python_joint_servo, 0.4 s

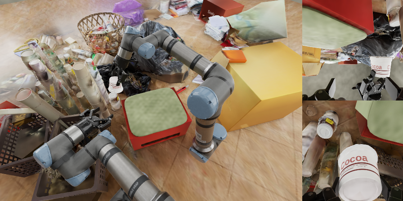R joints 103 -74 68 -87 -57 101, 534 141 393, -8 54 -84, -100 -8 5, 71. L joints 107 -117 131 -136 -156 -125, 346 264 404, 47 -81 -35, 86 50 0, 88. Camera -97 249 1016, 51 -29 -81, -51 -86 -1
right.servo_j([1.803, -1.295, 1.192, -1.524, -0.993, 1.758])
right.gripper.move(0.071)
left.servo_j([1.866, -2.047, 2.291, -2.371, -2.726, -2.174])
left.gripper.move(0.088)

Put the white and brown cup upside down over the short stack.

right.servo_j([1.847, -1.164, 1.175, -1.826, -1.200, 2.228])
right.gripper.move(0.032)
